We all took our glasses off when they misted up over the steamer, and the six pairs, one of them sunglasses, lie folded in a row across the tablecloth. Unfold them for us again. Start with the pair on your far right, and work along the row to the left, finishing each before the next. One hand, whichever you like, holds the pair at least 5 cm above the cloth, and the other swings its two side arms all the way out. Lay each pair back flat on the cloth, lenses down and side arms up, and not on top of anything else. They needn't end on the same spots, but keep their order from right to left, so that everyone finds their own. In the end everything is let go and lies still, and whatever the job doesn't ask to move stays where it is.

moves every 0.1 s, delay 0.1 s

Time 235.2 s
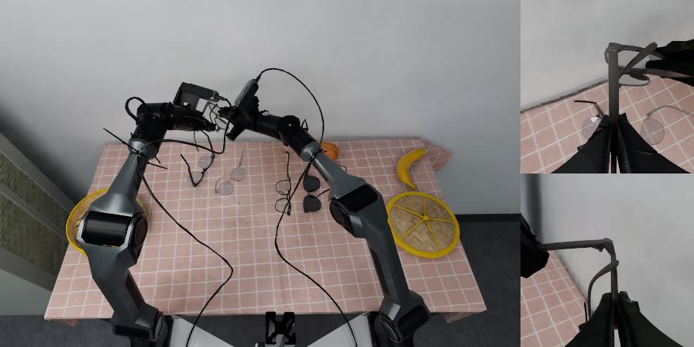C556 R470667415417522552548477585004 L457665404521574564593504464004

R501510503502500496497 L508491499
R501511503500500497497 L507491499
R501508498489500503497 L499477486505504497528
R500506493479500509497 L491464473508507495528
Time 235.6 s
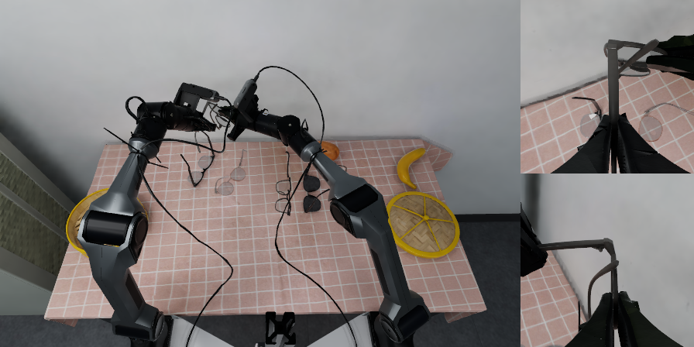C556 R470666415418522553546472584004 L458665404522575563593503464010

R500503489470500514497 L484452468510510493516
R499499486467500515497 L478446470510509491500
R501496484466500515497 L475454475509509490500
R503492485466501514497 L475463478507508489500
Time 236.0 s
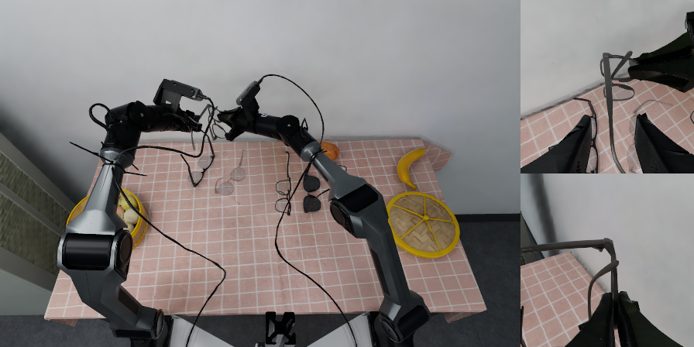C556 R469669412416527547550505586004 L453651394534567567589499455032

R505491486467502513497 L472481483505505488500
R506492486466502512497 L471495485503503489500
R507494486466503511497 L485509491502500489500
R508496486466504510497 L500517496503497490500
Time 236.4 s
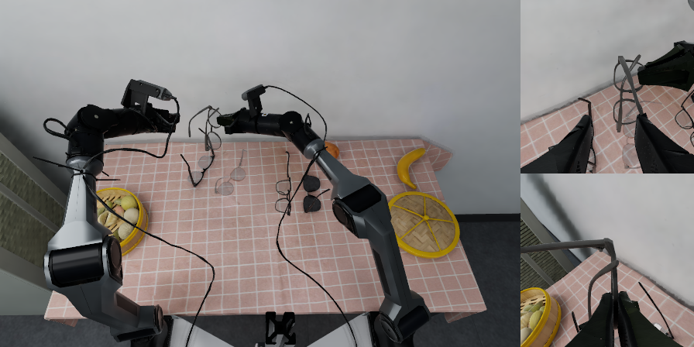C556 R469667407413531539549544575004 L443646389545558568587490451032

R509497487466505508497 L519523501503495492500
R510498487465506507497 L531525504503493493500
R511500488465507506497 L539528499502493494500
R512499488465508506497 L540530493501493494500
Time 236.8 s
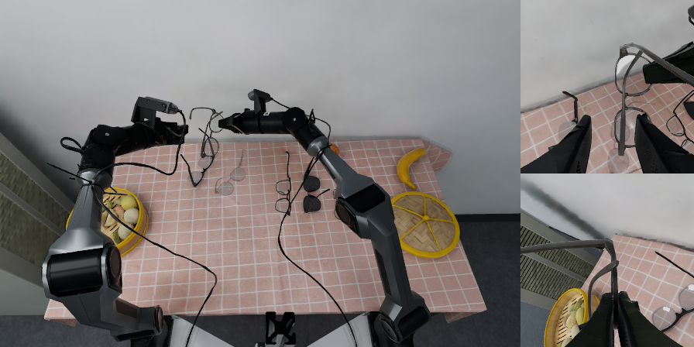C556 R471667402413537532549572549004 L450656388547554569587482455032

R510498492476506503497 L526518494502494496500
R507497496488503501497 L510504498502496498500
R505497499496501500497 L501495501503497499500
R505497500 L498493501503498500500
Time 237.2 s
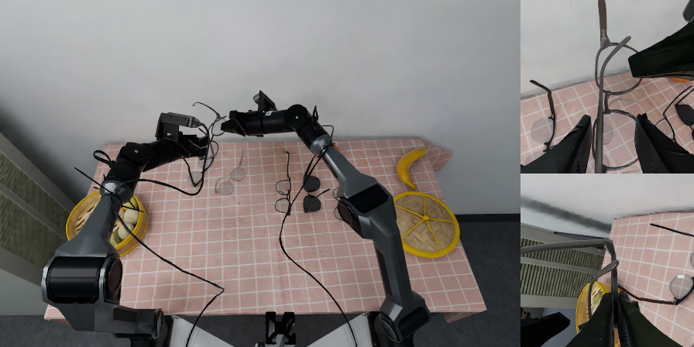C556 R472667400413541528548584526004 L459664386547553571588479458032

R504497500 L497494501502498500500
R504497500 L498495501
R504498500 L498495501
R505498500 L498495501
R504498500 L498495501
R504498500 L498495501
R504499500 L498495500
